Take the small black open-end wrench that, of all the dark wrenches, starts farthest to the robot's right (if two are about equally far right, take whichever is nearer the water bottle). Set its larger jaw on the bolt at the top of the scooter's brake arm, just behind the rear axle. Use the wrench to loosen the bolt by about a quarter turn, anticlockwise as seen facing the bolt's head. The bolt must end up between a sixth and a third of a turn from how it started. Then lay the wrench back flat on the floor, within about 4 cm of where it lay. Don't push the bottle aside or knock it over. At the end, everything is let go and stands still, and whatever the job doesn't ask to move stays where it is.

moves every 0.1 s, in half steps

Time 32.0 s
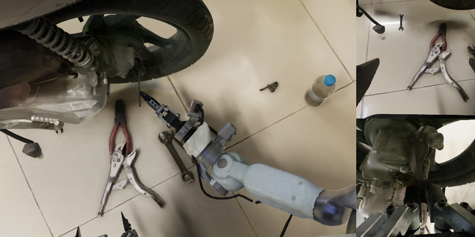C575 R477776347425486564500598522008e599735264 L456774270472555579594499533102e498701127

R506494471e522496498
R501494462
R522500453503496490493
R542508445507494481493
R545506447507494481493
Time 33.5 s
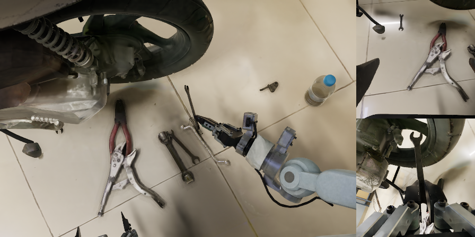C575 R513789335418518554543582538008e637717267 L456774270472555579594499533102e498701127

R548518534508494480493
R545518535508494480493
R542522537507494479493
R543524543507492477493
R541522542508494480493
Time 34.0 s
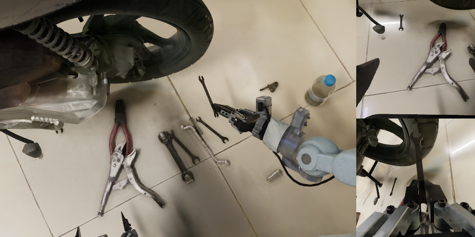C575 R525795346420531552556569546008e642710274 L456774270472555579594499533102e498701127

R540524545508494480493e506488514
R538528544507492477493e503490515
R540522552507496477493
R537520555509496478493
R532524555509494478493
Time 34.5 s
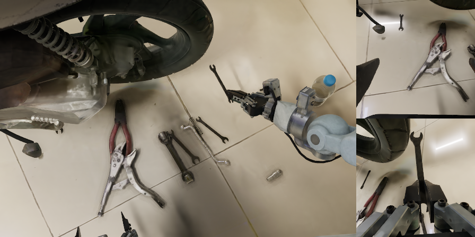C575 R535802358426544550567552553008e642707280 L456774270472555579594499533102e498701127

R532526551507494479493
R530526551507494479493
R528530555507492477493
R524528553507494479493
R519530555507496479493
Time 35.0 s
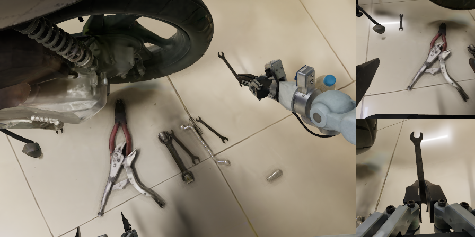C575 R543810372434556550573534559008e638706287 L456774270472555579594499533102e498701127

R514534555507494477493
R513530554507494479493
R507532556507494479493
R502538557507494479493e450522523
R499536554506494480493e448522523
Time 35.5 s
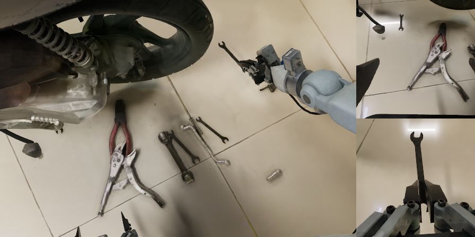C575 R545819386444566550574514565008e629710294 L456774270472555579594499533102e498701127

R494534551506496480493
R488532545506496480494
R479530532505496487493
R485526524504496488493
R494518515502496492493
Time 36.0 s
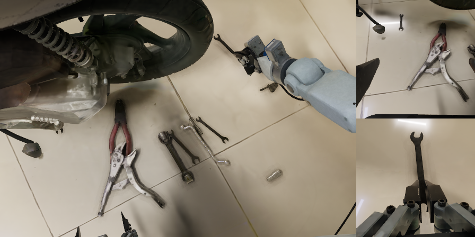C575 R543826395452570552573500568008e617713299 L456774270472555579594499533102e498701127

R495518506
R496522498
R495522493
R496518495
R495512497
